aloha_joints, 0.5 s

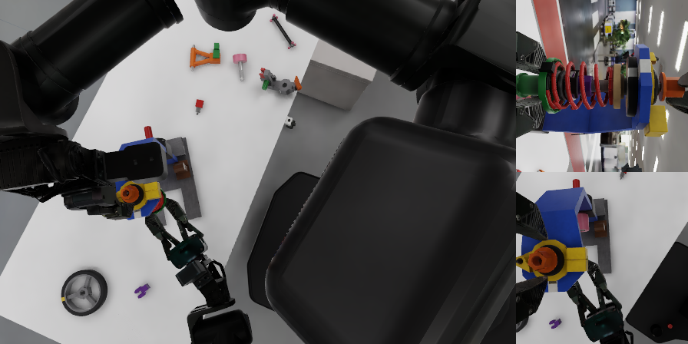R joints -97 -8 96 -68 6 -62 79, 418 44 351, 0 0 -100, -53 85 0, 45. L joints -6 39 -62 -85 23 -37 22, 413 52 190, 86 -51 -2, -51 -86 0, 26. Camera 161 16 958, 7 -16 -98, -93 -38 0
[-0.105, 0.672, -1.086, -1.481, 0.406, -0.640, 0.384, 0.27, -1.685, -0.145, 1.679, -1.187, 0.106, -1.075, 1.381, 0.47]

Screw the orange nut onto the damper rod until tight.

[-0.105, 0.672, -1.085, -1.481, 0.406, -0.640, 0.384, 0.00, -1.651, -0.050, 1.604, -1.003, 0.212, -1.388, 1.343, 0.41]
